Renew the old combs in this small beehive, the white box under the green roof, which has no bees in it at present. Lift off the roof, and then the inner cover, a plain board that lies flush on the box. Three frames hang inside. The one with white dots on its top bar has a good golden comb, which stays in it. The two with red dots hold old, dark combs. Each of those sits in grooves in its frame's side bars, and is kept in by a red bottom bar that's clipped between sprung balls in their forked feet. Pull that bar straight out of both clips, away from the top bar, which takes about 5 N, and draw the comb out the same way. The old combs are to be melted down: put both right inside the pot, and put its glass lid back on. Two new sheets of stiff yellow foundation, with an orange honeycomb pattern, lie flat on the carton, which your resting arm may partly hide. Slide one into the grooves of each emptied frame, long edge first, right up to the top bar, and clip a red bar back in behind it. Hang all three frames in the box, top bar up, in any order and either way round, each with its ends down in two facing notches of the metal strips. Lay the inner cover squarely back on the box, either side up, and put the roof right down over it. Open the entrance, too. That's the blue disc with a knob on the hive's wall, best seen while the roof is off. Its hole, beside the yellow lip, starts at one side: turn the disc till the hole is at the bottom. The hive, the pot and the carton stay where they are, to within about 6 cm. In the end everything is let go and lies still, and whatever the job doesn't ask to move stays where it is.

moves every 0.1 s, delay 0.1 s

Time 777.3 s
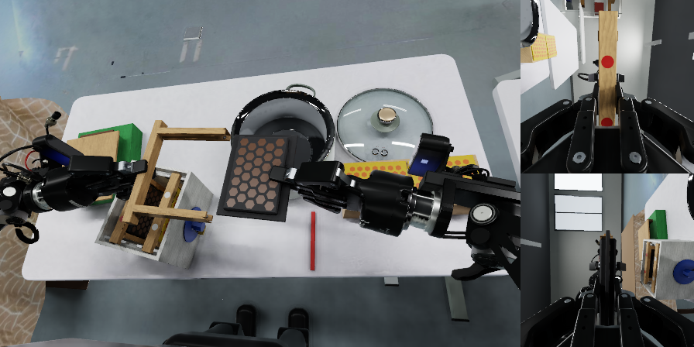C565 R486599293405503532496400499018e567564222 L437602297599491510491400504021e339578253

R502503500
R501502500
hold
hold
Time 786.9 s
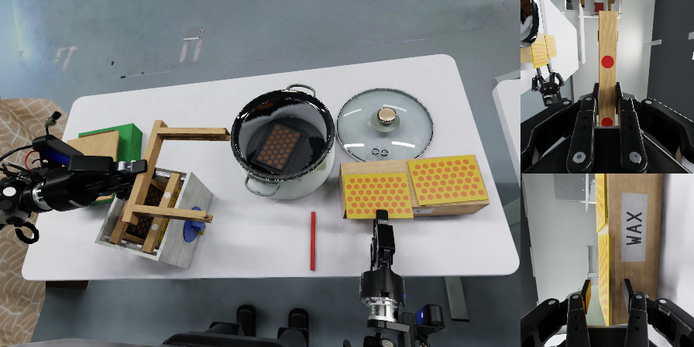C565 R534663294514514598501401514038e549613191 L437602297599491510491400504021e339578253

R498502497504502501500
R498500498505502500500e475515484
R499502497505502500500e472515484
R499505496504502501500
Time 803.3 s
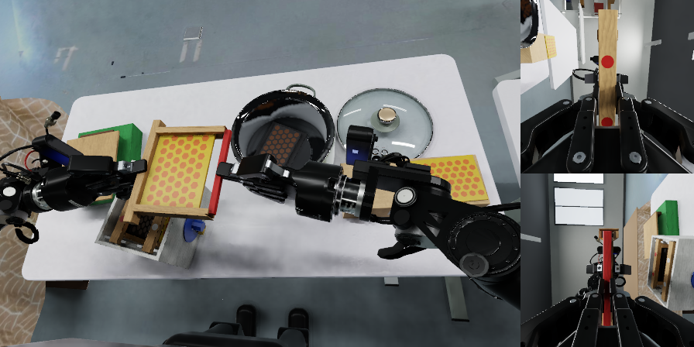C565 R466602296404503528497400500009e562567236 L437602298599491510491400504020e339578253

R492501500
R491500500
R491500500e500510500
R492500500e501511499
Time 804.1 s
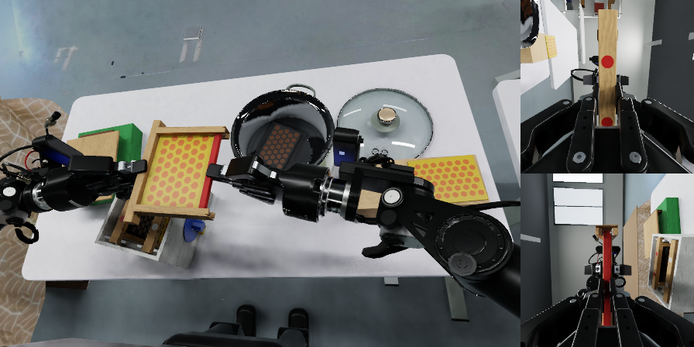C565 R462602297404503528497400501011e562571237 L437602298599491510491400504020e339578253

R499500500501500500514
hold
hold
hold
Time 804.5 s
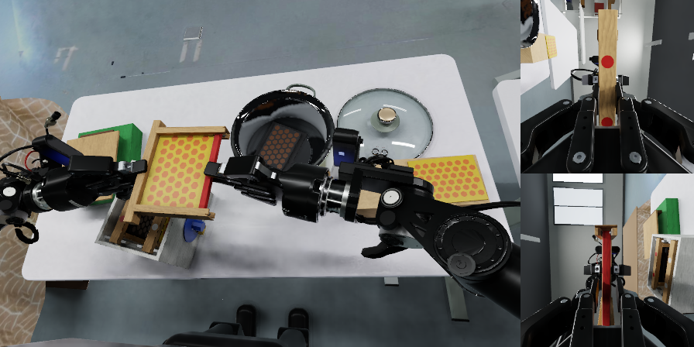C565 R462602297404503528497400500024e562570236 L437602298599491510491400504020e339578253

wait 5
R512499498
R524498497
R531499499499501499505 L497500500501501507490
R531500500499501499505 L494501500503501515490e492488490
R524499501e506502485 L490499501505501521490e490478488
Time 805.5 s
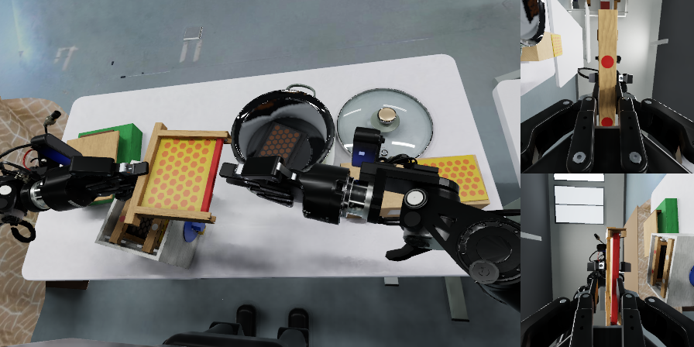C565 R471601295404502527497400500028e564569232 L437604297600502509502400502020e338574252

R518499502500501498500e505503487 L488499501505502525490
R510500502498502496500 L488498501506503527490
R504498503498503494500 L488496501507503527490
R501494502500502496500 L487498500507502527490
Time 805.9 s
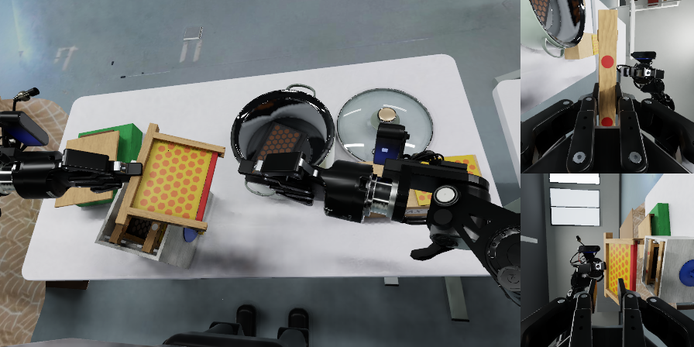C565 R476600296405508529493400502029e565568228 L432605297592539507539408495020e336564249

R501497501 L486497500507502527490
L489497500505502521490
L493496501504501515490
L493498500503501513490
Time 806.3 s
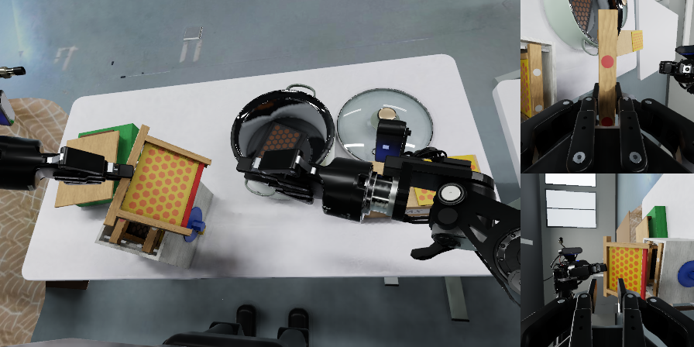C565 R476599296405509530491400501029e566567227 L427606297575565509566425489020e337556249

L493498500503501513490
L492499500503501514490
L492500500503501514490
L492499500503501513490e509478503
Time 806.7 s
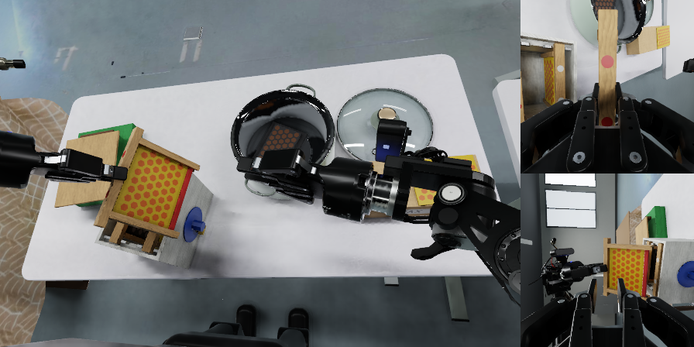C565 R476599296405509530491400501029e566567227 L423606297561579510579441485020e339550250

L492499500503501513490e511475502
L491498501504501514490
Re501506499 L491500500504501514490
Re501506499 L491500500504501514490
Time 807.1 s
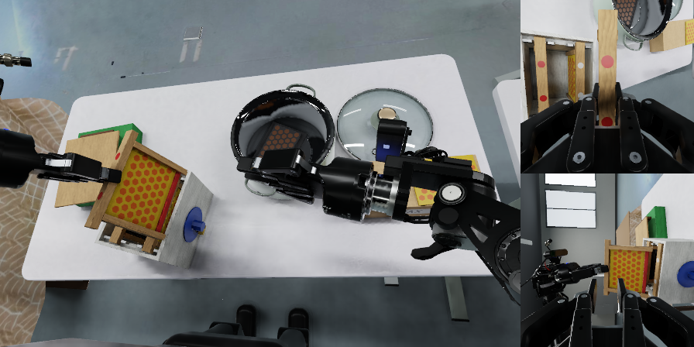C565 R476599297405509530491400500029e566567227 L419607296545588513589457483020e345541251

R500502499 L491499501504501514490
R500502498 L489501501505501518490
L487503501506502521490
L489503501506502519490
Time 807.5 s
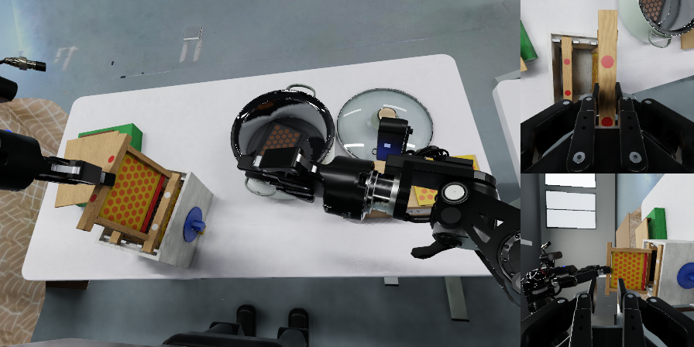C565 R476599297405509530491400501029e566568226 L414609296523596518596481479020e354528251

L491502501505502516490e535472496
L493510500503501511490e528482500
L496518501502501507490
L497533500500500503490
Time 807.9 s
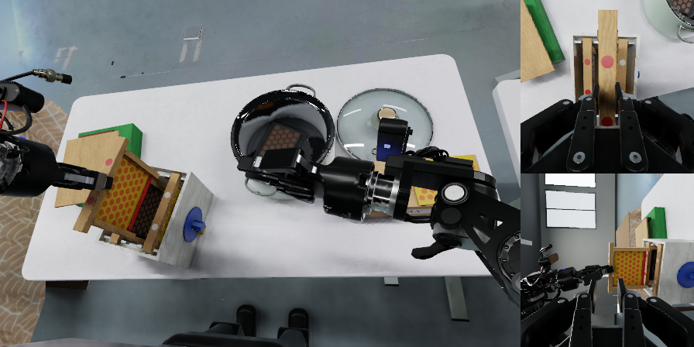C565 R476599296405509530491400501029e566568226 L412613297507597523597498477020e365521252

L499544499
L498550497e521507523
L498550496e527508524
L496544498
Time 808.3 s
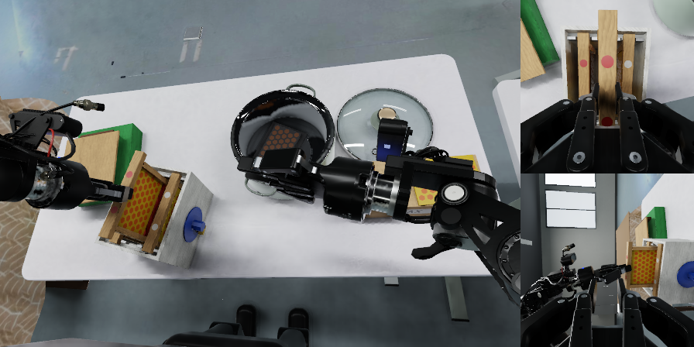C565 R476599296405509530491400501029e566568226 L412631297508597523597497478020e371524260

L498541497
L499531498
L498524499e514510513
L499512501e511504506
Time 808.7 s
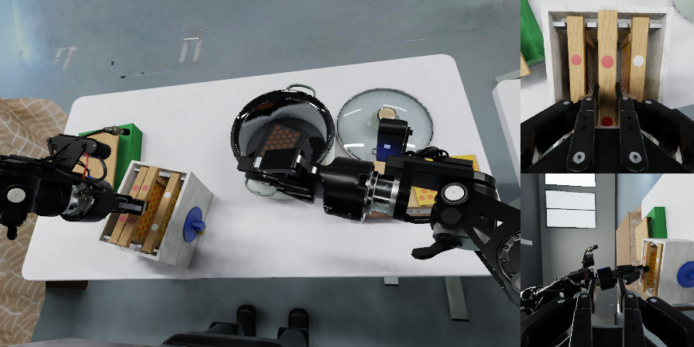C565 R476599296405509530491400501029e566568226 L412644296508597522597497478020e376529267

L498504501
L499500502
L499500502
L499500502
L499500502
L499500502
L499500502
hold
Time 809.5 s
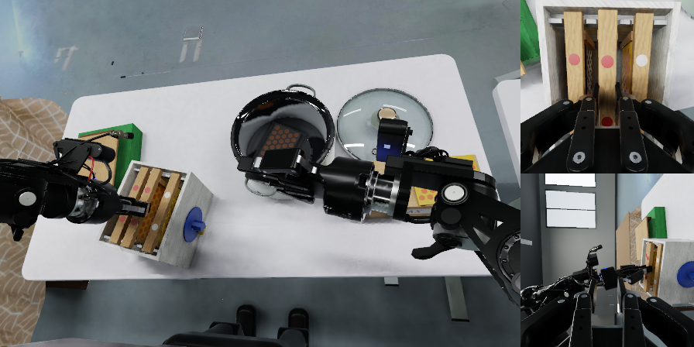C565 R476599296405509530491400501029e566568226 L412645296507597522597498478020e378530268

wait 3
L500502501
L500504501
L501504500
L501504499
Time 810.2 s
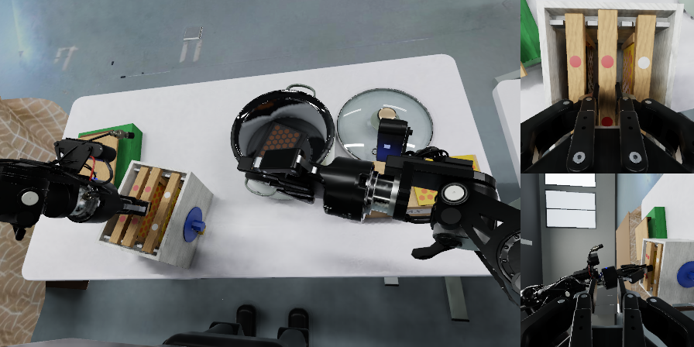C565 R476599296405509530491400501029e566568226 L412646297507597522597498478020e379531269

L501504500
L501505500
L500505500e507501502
L500506499e507501503
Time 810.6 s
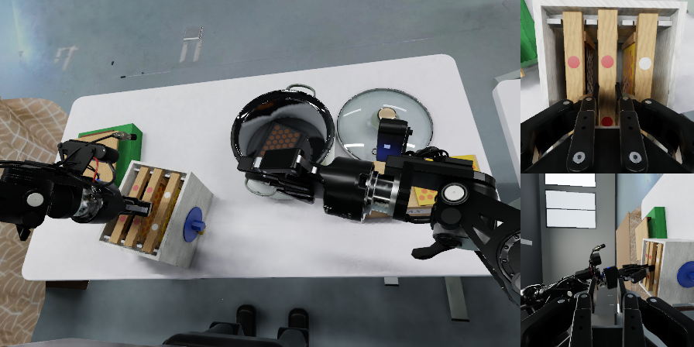C565 R476599296405509530491400501029e566568226 L412648297507597522597498478020e379531270

L499503499
hold
L500501500500500500514
L500501500500500500510
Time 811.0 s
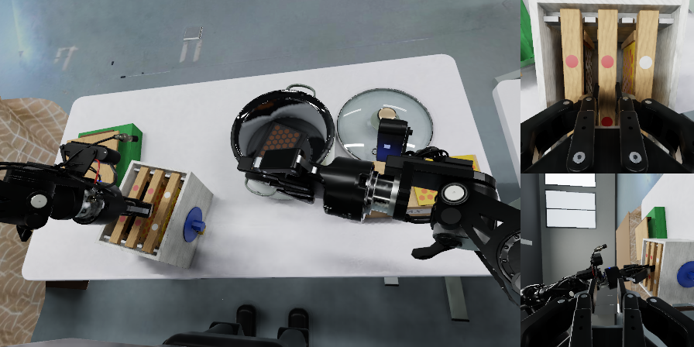C565 R476599296405509530491400501029e566568226 L412649297507597522597498478021e381532270

L500501500500500500508
hold
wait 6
L500490500
L500480499
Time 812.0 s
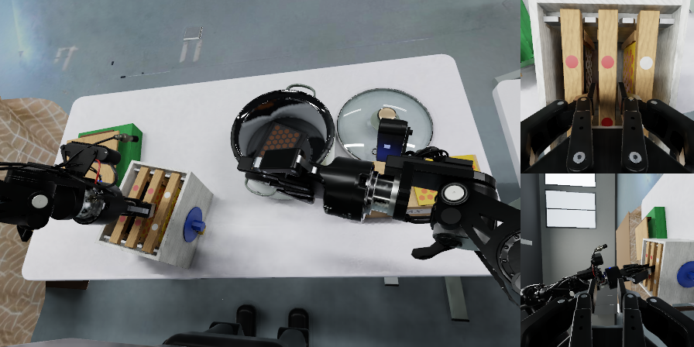C565 R476599296405509530491400501029e566568226 L412648296507597522597498477030e380531269

L496478502501501500500
L493482503502502500500
L484490504503501500500
L478495505504500499500
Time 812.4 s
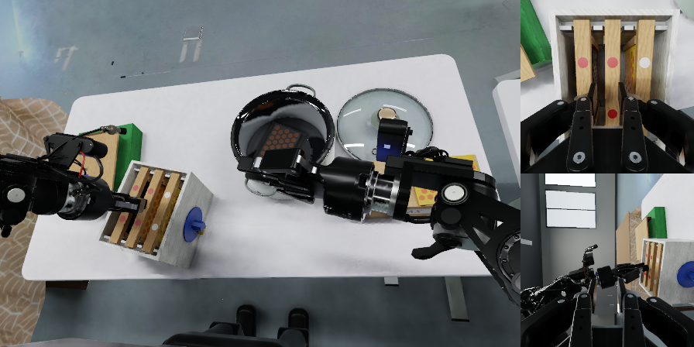C565 R476599296405509530491400501029e566568226 L408641298507597524597499475030e376527265

L479500504504499499500
L485502504504498499500
L493502501
L498502498
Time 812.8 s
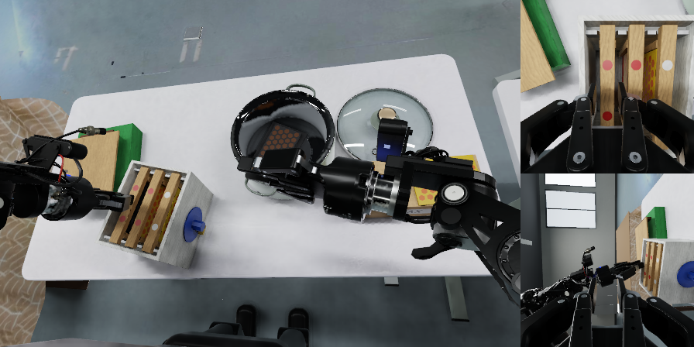C565 R476599296405509530491400501029e566568226 L402642300507595529597499477030e372527263

hold
hold
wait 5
L500507500
L500515500
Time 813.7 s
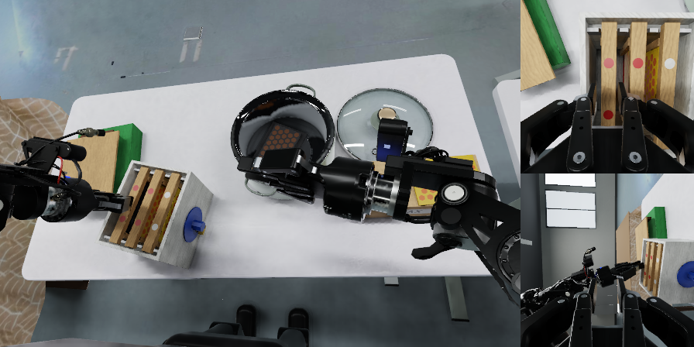C565 R476599296405509530491400501029e566568226 L402643299508595529597499477030e372528264

L501518499
L501517500
L501510501
L500504501
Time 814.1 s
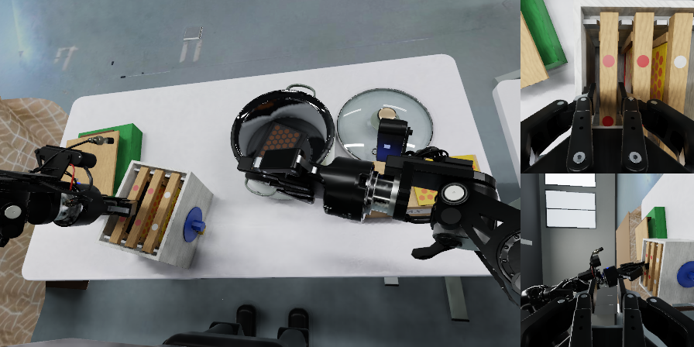C565 R476599296405509530491400501029e566568226 L402649299507596529597499477030e373531268

L500500502500501500471
L500499501500501500471
L500499501500500500481
L500500501500500500481
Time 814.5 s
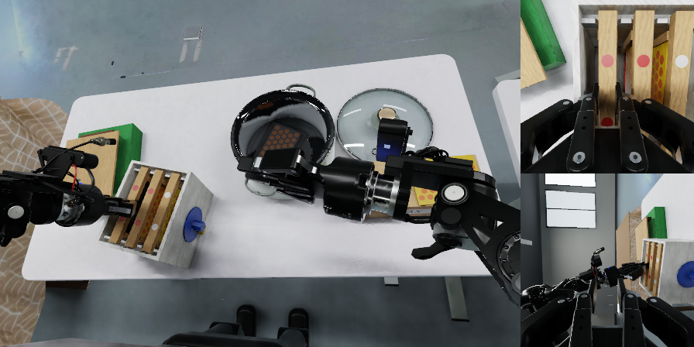C565 R476599296405509530491400501029e566568226 L402649299508595529597499476021e373531267

L500500501500500500481
L500488501
L500476501
L501461503
L500454503
L501450504
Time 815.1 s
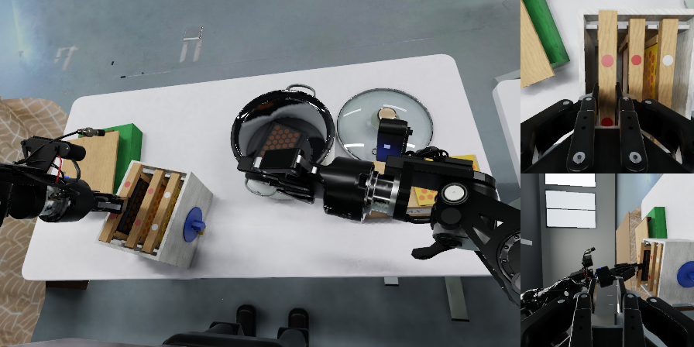C565 R476599296405509530491400501029e566568226 L402637298508596527597499476021e370524259

L501450504
L501451504
L500452505
L501460505
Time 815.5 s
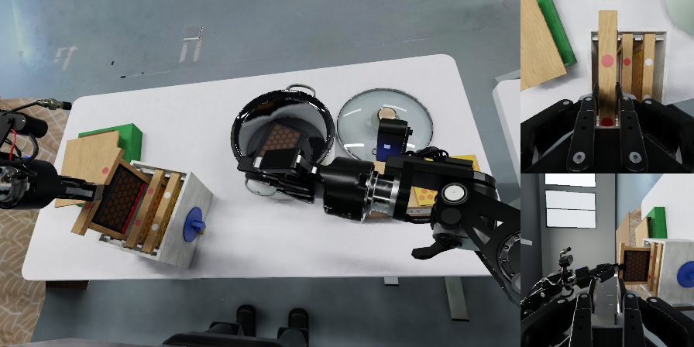C565 R476599296405509530491400501029e566568226 L402618298508596527597499476021e366517248

L501467505502500498490
L504479503500499493490e481506489
L507487503498498487490
L512491501495498480490
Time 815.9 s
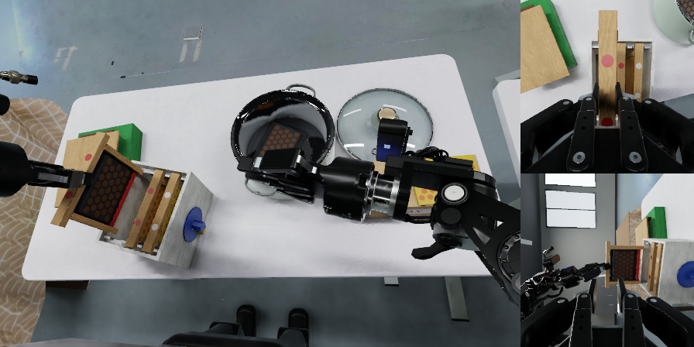C565 R476599296405509530491400501029e566568226 L404609299516595526597490477021e360518242

L515491502494498475490
L518491502494497473490
L520492502494497473490
L523494501494498473490
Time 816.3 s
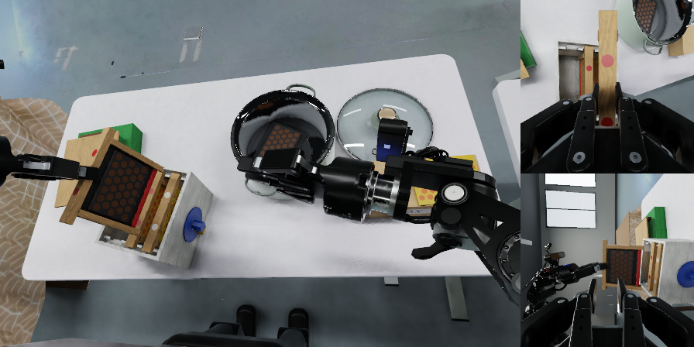C565 R476599296405509530491400501029e566568226 L412606299549585518587454482021e349526242

L524496501494498473490
L521498500494497473490
L518500501495497473490
L512501501496498479490
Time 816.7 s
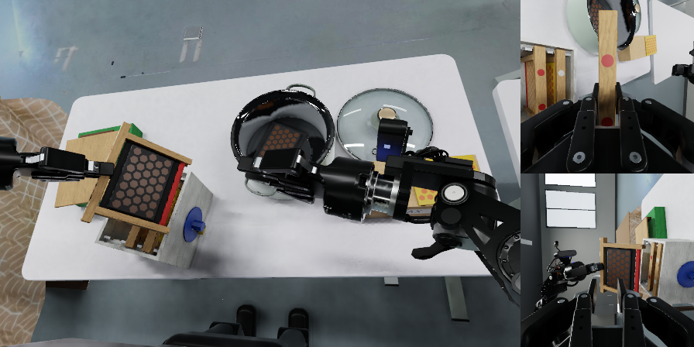C565 R476599296405509530491400501029e566568226 L422604298578561514562423488021e344535245

L507502500496498485490
L507500501497498487490
L507500501497499487490
L507500501498499486490e495518508
